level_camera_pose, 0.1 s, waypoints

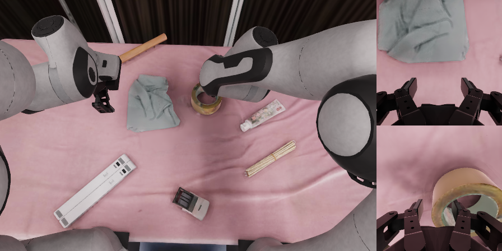R 100 812 462, -28 95 13, -44 0 -90, 46. L -233 748 378, 14 99 0, -1 0 -100, 70. Camera 853, 1 93 36, 100 -1 0
R525703366472595513456500410046 L442687344514599500499500400070

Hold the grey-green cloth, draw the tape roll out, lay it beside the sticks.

R525703366472595513457500410045
